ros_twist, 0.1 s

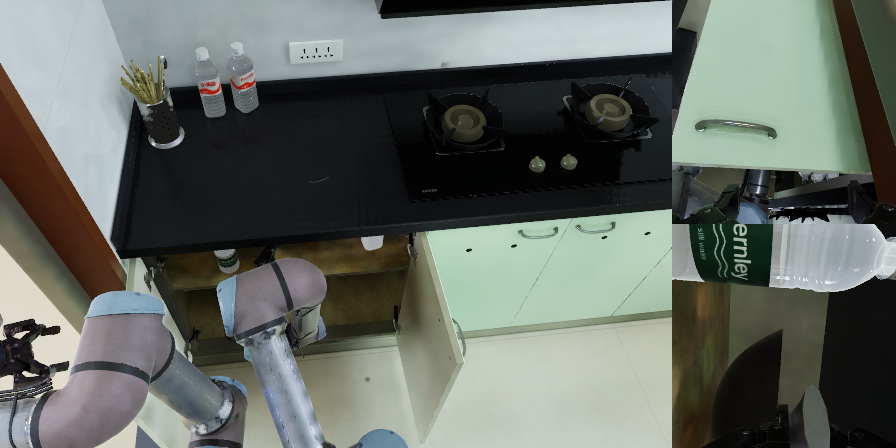R 620 36 -201, 98 -16 15, -14 6 99, 16. L 275 469 0, 33 -82 -47, 93 37 0, 87. Camera -262 -51 1083, 59 -7 -80, -11 -99 0

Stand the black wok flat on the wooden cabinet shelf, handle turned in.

right_twist: {linear: {x: 0.001, y: 0.001, z: -0.009}, angular: {x: 0.00, y: 0.00, z: 0.00}}
right_gripper: {position: 0.000}
left_twist: {linear: {x: 0.000, y: 0.000, z: 0.000}, angular: {x: 0.00, y: 0.00, z: 0.00}}
left_gripper: {position: 0.088}
